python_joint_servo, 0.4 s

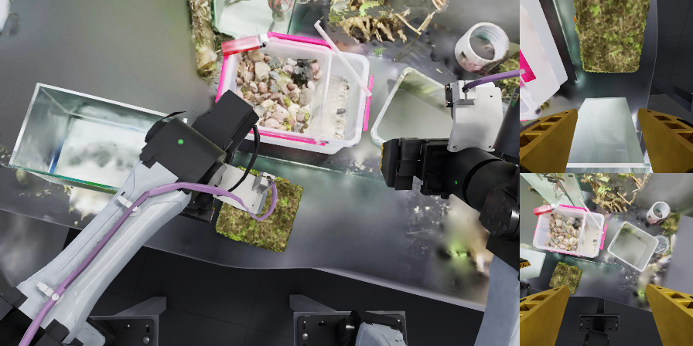R joints -12 76 98 -83 -6 -11, 272 -270 313, 49 1 -87, 2 -100 0, 93. L joints -37 99 85 -72 1 71, 262 29 140, 5 -5 -100, -95 31 -6, 75. Camera 134 -9 863, 20 -6 -98, -1 -100 6
right.servo_j([-0.204, 1.331, 1.714, -1.455, -0.108, -0.198])
right.gripper.move(0.093)
left.servo_j([-0.645, 1.729, 1.483, -1.256, 0.017, 1.244])
left.gripper.move(0.075)

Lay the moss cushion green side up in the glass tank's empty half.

left.servo_j([-0.649, 1.819, 1.402, -1.138, -0.002, 1.260])
left.gripper.move(0.076)
